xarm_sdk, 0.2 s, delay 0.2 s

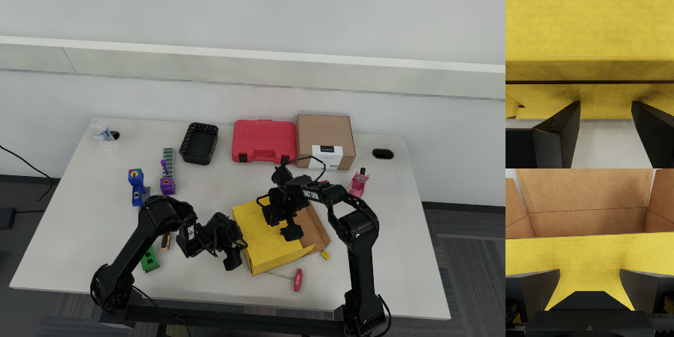R 302 -113 137, -7 19 -98, -92 -39 -1, 71. L 242 19 67, 30 -61 -73, -90 -43 -1, 40. Camera -138 -41 1136, 55 3 -84, 9 -100 2
right.set_servo_cartesian([301.5, -113.4, 137.5, -179.5, 12.0, -67.1])
right.set_gripper_position(752)
left.set_servo_cartesian([242.1, 18.8, 66.9, -179.5, -43.2, -64.6])
left.set_gripper_position(425)

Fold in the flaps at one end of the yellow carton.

right.set_servo_cartesian([298.4, -115.1, 131.7, -180.1, 11.5, -66.9])
right.set_gripper_position(749)
left.set_servo_cartesian([248.1, 7.5, 66.1, -179.6, -43.5, -64.5])
left.set_gripper_position(430)
